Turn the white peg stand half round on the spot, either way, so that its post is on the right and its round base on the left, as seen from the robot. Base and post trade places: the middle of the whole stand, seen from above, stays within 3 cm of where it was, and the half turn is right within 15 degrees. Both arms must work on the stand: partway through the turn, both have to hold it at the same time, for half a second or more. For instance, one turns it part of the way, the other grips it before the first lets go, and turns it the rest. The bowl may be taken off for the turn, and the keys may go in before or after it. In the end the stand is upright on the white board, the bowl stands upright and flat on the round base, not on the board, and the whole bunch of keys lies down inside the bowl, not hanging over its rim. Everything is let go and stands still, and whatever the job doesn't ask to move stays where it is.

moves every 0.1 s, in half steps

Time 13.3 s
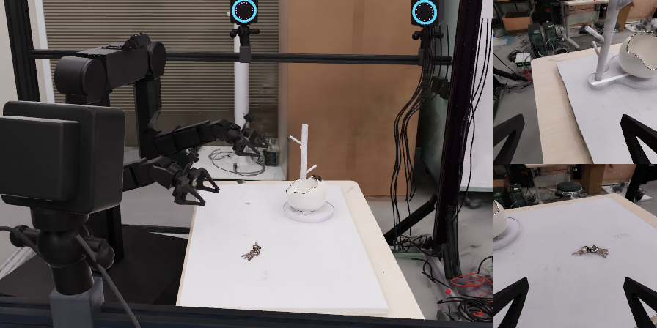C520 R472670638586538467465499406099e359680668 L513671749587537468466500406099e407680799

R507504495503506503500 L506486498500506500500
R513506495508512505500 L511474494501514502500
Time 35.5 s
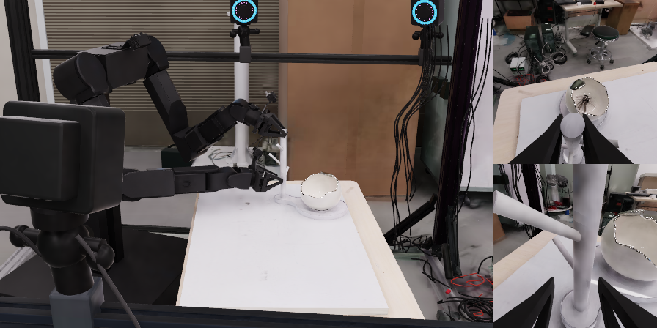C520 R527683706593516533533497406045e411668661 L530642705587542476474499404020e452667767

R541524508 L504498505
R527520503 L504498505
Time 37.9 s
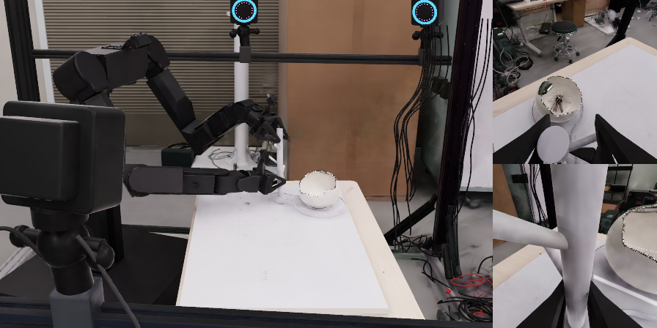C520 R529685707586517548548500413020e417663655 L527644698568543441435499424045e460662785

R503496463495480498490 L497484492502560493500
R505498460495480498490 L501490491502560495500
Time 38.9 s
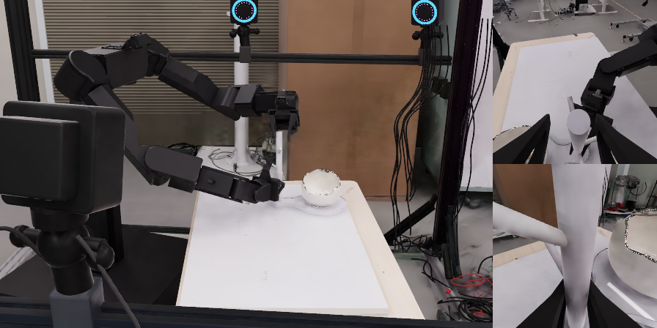C520 R527685699560516579580499440019e433643645 L524641693480544412403505524046e487628789

R514502476496496499490 L497514474504524505500
R511504479496498499490 L498516477504514505500
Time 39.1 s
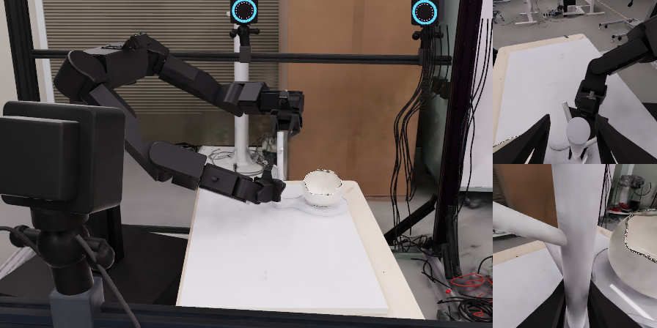C520 R527685698558516580581499442019e436640646 L524641691473543414405503531046e489623784

R509504484 L494514489503508503500
R510502486 L495512487
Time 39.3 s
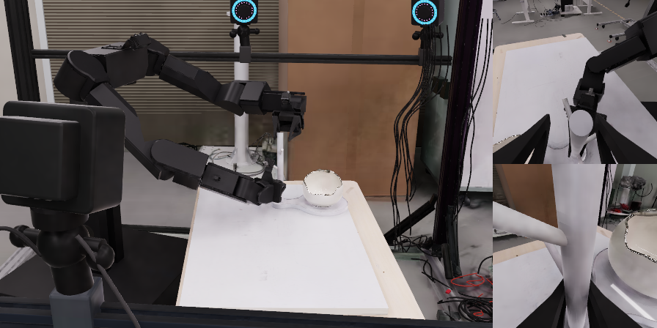C520 R528685698557516581582499442019e437639647 L525642692472544415405502532046e490622783

R508500486 L488506485
R505500485 L488504485
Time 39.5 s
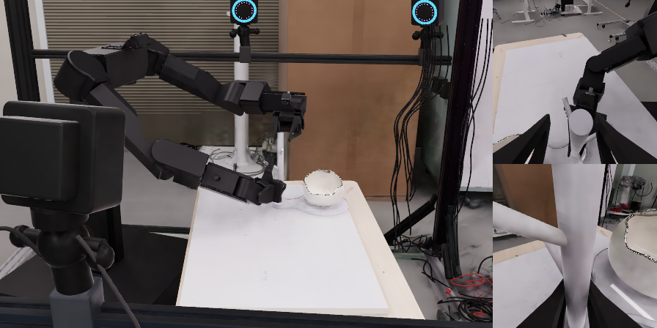C520 R528685698557516581582499442019e437639647 L525642692472544415405501532046e490622783

R505500485 L486504484
R506500487 L489502487
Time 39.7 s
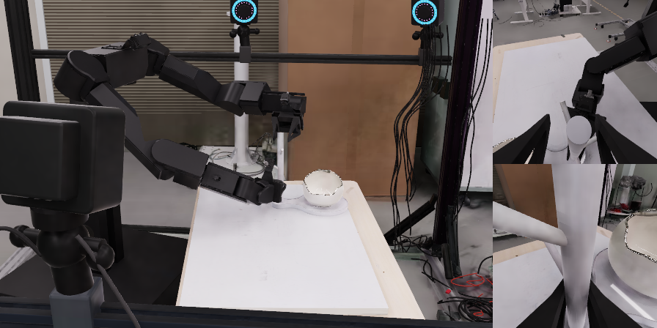C520 R528685698557516581582499442019e437639647 L524642690471544415406501533046e490623782

R506500487 L494502494
R506498487
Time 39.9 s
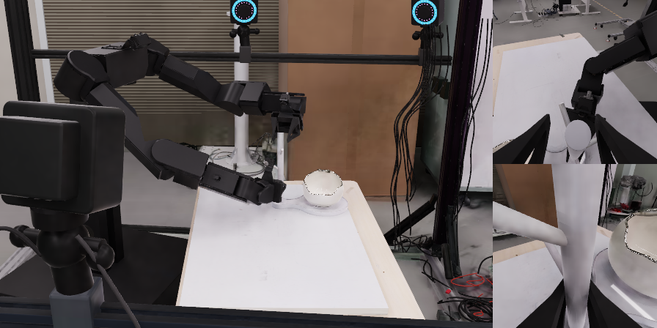C520 R528685698557516581582499443019e437639647 L524642690471544415406501533046e490623782

R504498488
R503500490
R502500495
R502500495
R502500495
R502500495
R501500496
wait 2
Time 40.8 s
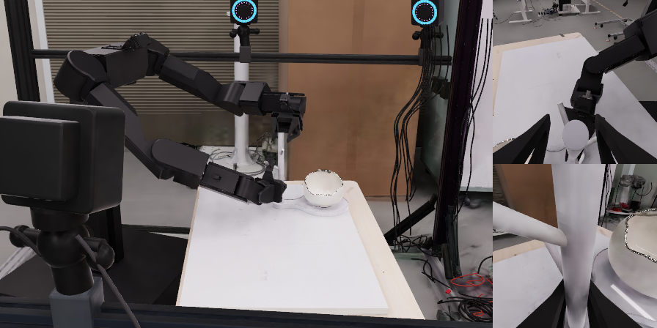C520 R528685698557517580582498442019e437639647 L524643690471544415406501533046e490623782

hold
L498500505
L497500510
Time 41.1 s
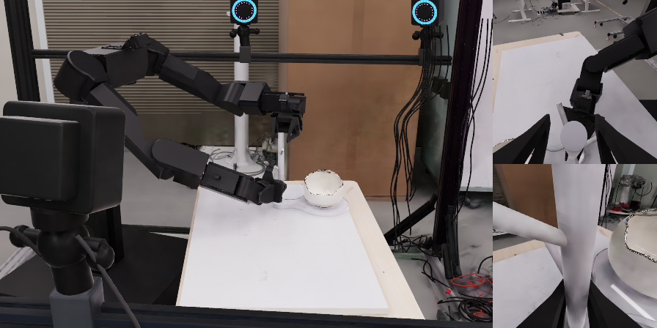C520 R528685698557517580582498442019e437639647 L523643690470545416406502534046e490623782

L500500511498500501460
L504500511498498501460
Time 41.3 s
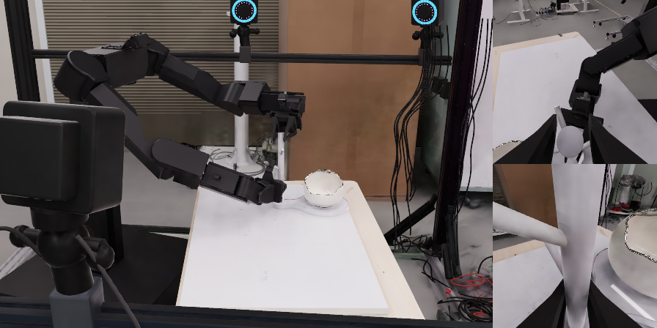C520 R528685698557517580582498442019e437639647 L523642689470545416406503535025e490622782

L505502509499498503468
L503502509499498503482
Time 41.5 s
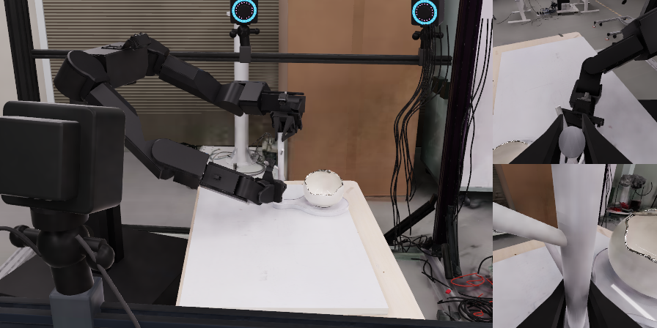C520 R528685698557517580582498442019e437639647 L523642689470545416406503535019e490623782

L504502511499498503482
L504502511498498501482
R499500498500500500527 L503502508
R499498498500500500527 L503502508
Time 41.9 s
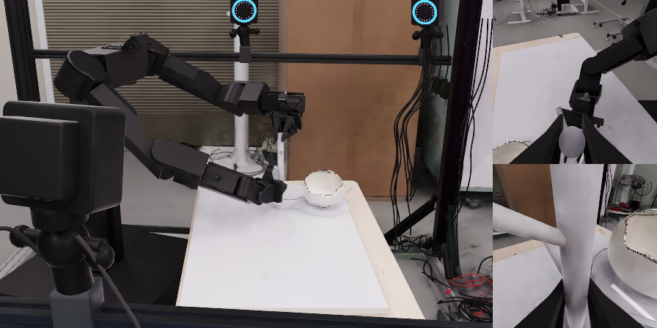C520 R528685697558518580581498442031e437639646 L522642689470544416406503535019e489623782

R500498500501500502524 L503502508e504488511
R500496513503498501505 L505502507e504484511
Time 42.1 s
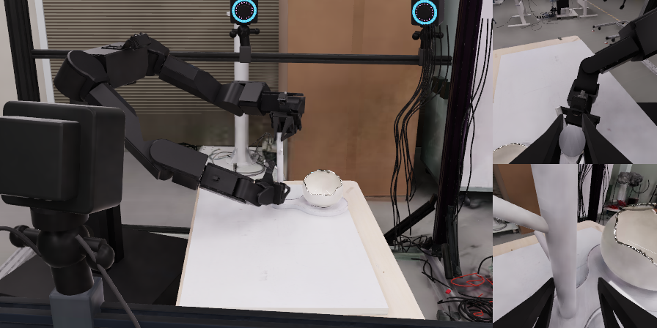C520 R528686694559519579581498441045e436639645 L522642690469542415406502535019e490622782

R491490505 L505504507
R481490490 L505504502
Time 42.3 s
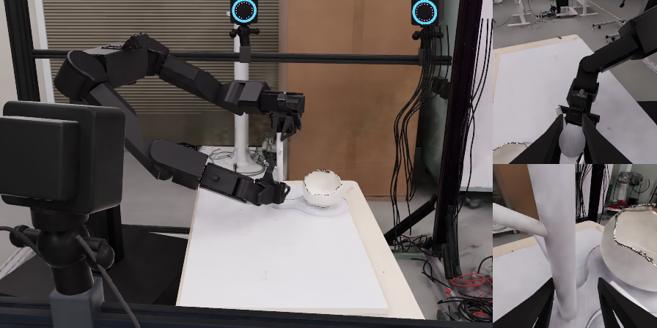C520 R528685695558518579581498441045e435639644 L522642690469543415406503535019e490622783

R455480453 L505502502
R430488413 L505502502
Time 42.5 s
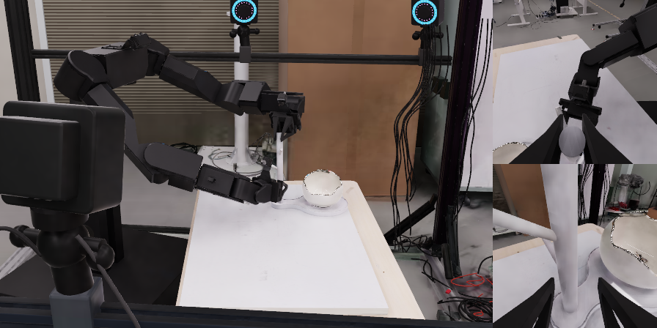C520 R524682689558518580581499441045e430641639 L522642690469543415406503535019e490622783

R408480406497510503500 L506498498503492501490
R404468424493520505500 L506494494503486501490e499496522
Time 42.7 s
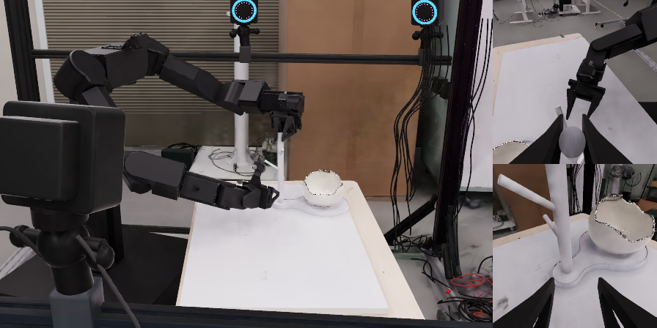C520 R516683676563523574576500435045e417644629 L523642689473544415405502531019e490622784

R395444474495528504500 L505494485500474500490e491518535
R393434499492538507500 L504492477497464499490
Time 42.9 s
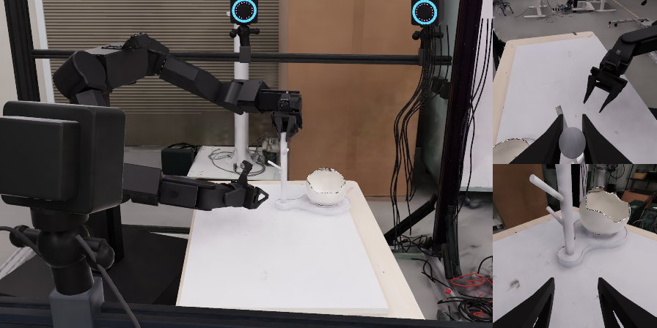C520 R508681671571528564567501426045e402650624 L526642687485546413402501518019e489623787

R401428519493536505500 L495494468495460498490
R402428519494534506500e372548504 L494490460493458498490
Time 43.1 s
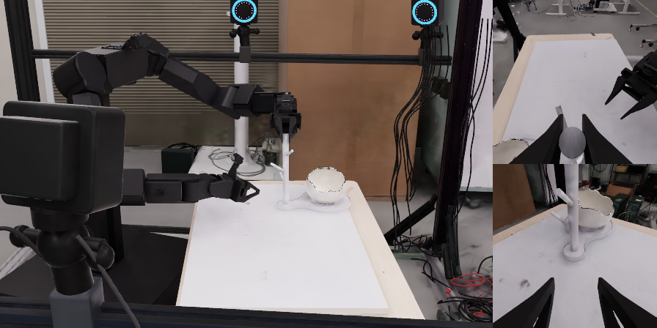C520 R501677671578534552555500417045e390654624 L529642685500546411400501500019e487628789

R423442515497522503500 L495488457493458498490
R453452522501506496500 L498488454495458498490
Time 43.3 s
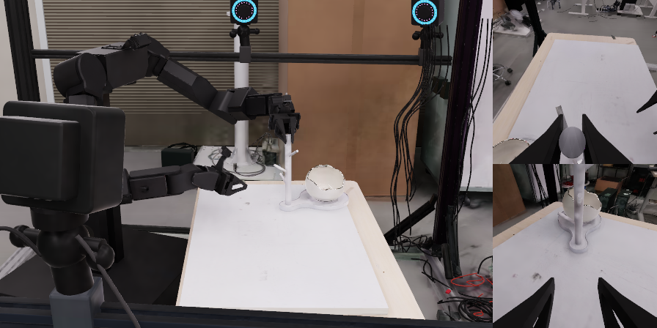C520 R494673672581535546549500413045e382657625 L532642684518546413402502481019e484633790

R488472513 L502488452495458498490
R494486506 L499488445493458498490
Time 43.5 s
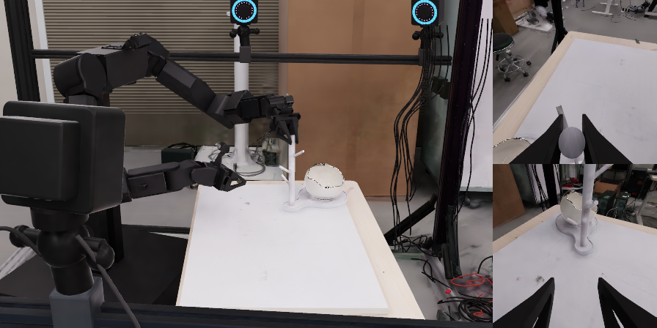C520 R494670672582534546549500413045e381658625 L536642681534547418407504463019e482637787

R495498504 L502490446494458500490
R494500502 L505490449494458500490
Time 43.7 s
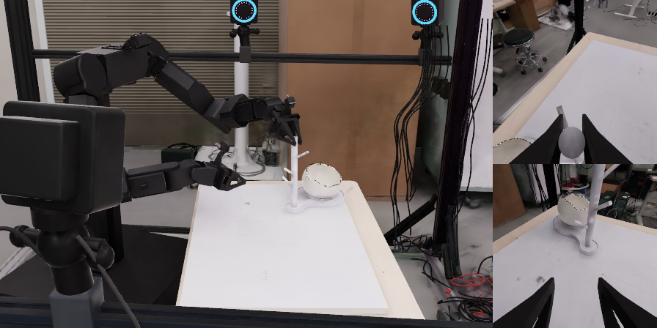C520 R493670673582534546549499413045e381658625 L539642679548547426415504447019e481640781

R496500501 L513490453494458500490
L514490457494458500490
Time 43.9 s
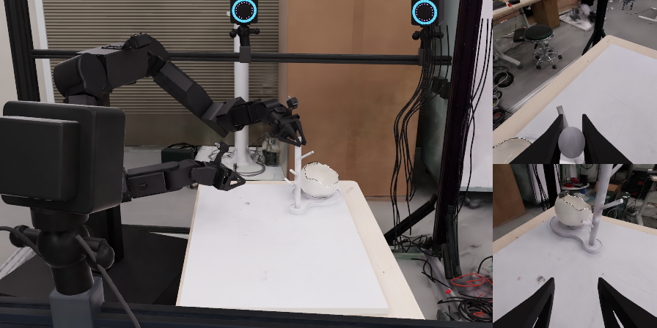C520 R493670673582534546549499413045e381658625 L542642678561546436426504433019e479642775

L519490459494456500490e480514409
L519492459494458500490e482504404
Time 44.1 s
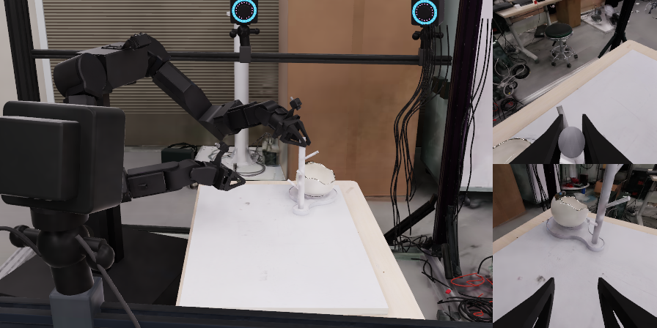C520 R493670673582534546549499413045e381658625 L546642676572546447439505421019e478643768

L522494462494458500490
L528496471496458501490
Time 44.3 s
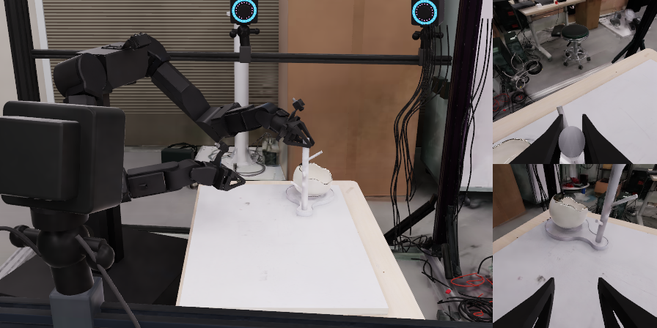C520 R493670673582534546549499413045e381658625 L549642676580545460453504412019e477642760

L521498475496466501490
L514500476496474501490
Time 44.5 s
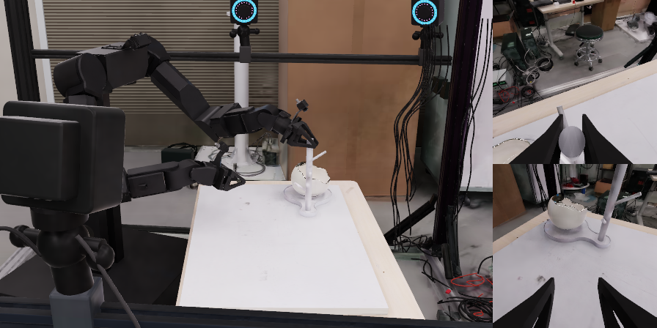C520 R493670673582534546549499413045e381658625 L552642675584544469464504407019e476640754

L508502480496484501490
L502506482499490503490e502478470
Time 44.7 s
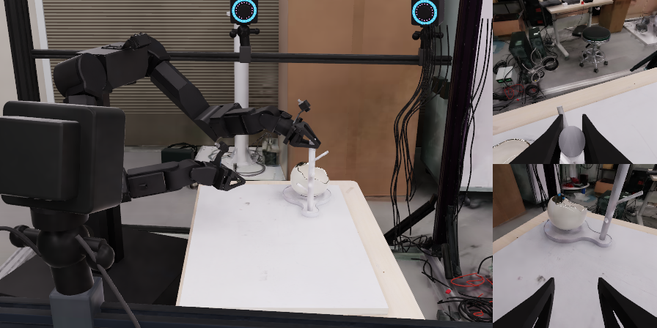C520 R493670673582534546549499413045e381658625 L554642675586544474469504405019e476639751

L496504482e502484482
L491504482
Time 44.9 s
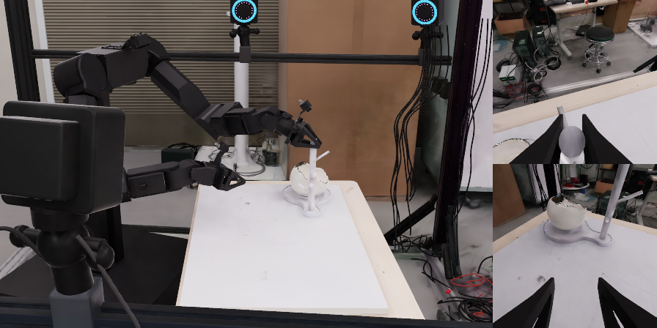C520 R493670673582534546549499413045e381658625 L554642675586544476471504404019e477637750

L491500482
L489502483
L489502483
L489502483
L489502483
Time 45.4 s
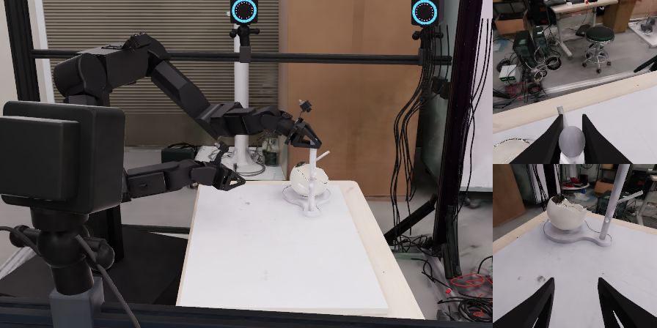C520 R493670673582534546549499413045e381658625 L554642675586544476472504404019e477637750

L490502484
L491498486
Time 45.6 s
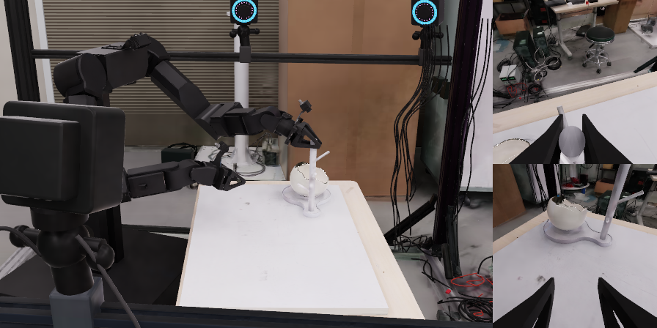C520 R493670673582534546549499413045e381658625 L554642675587544476472504404019e477637749

L493498488
L494498489
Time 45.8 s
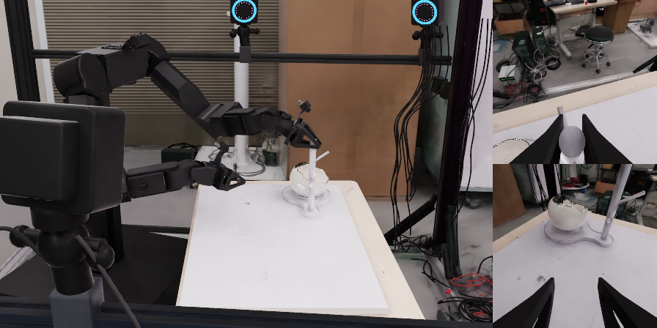C520 R493670673582534546549499413045e381658625 L554642674586544476471503404019e477637749

L495498493
hold
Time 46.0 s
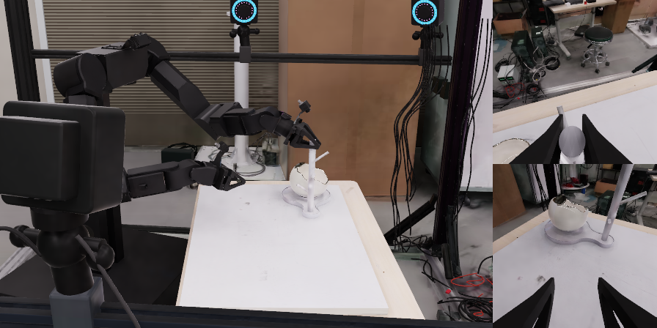C520 R493670673582534546549499413045e381658625 L553642673586544475471503404019e477637749

hold
hold
L500498500498500501536
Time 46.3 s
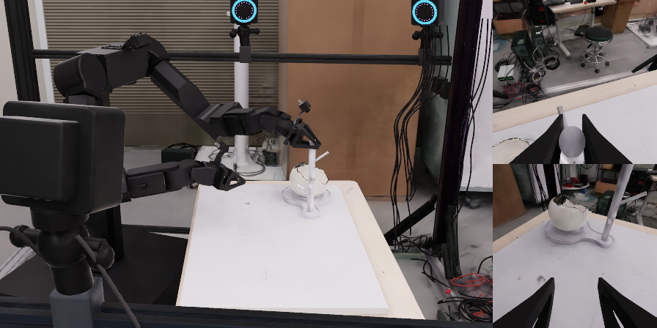C520 R493670673582534546549499413045e381658625 L553642673586544475471503404021e476637748

L500500500498500501536
L501498502499500498531
